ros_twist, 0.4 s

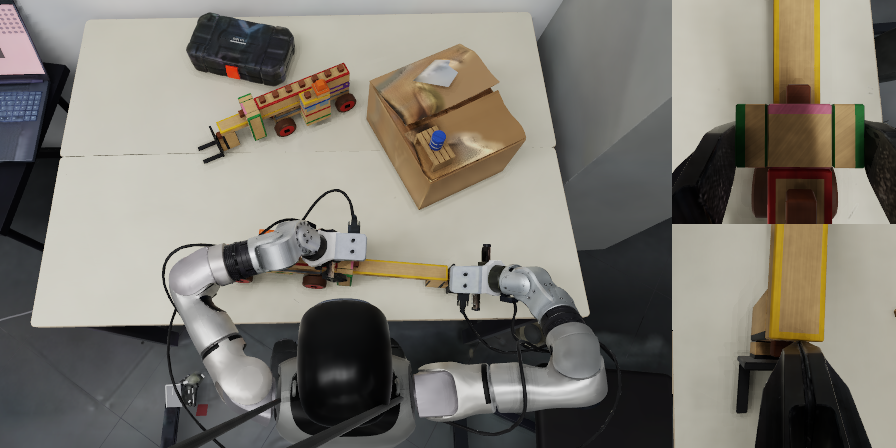R 222 -227 91, 28 54 -79, 95 -4 32, 0. L 245 -10 116, -5 -52 -85, -99 10 0, 63. Camera 14 3 1034, 32 0 -95, -2 -100 -1

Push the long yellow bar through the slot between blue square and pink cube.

right_twist: {linear: {x: 0.000, y: -0.015, z: -0.006}, angular: {x: -0.05, y: 0.03, z: -0.05}}
right_gripper: {position: 0.000}
left_twist: {linear: {x: 0.000, y: -0.002, z: 0.001}, angular: {x: -0.03, y: 0.00, z: -0.02}}
left_gripper: {position: 0.023}
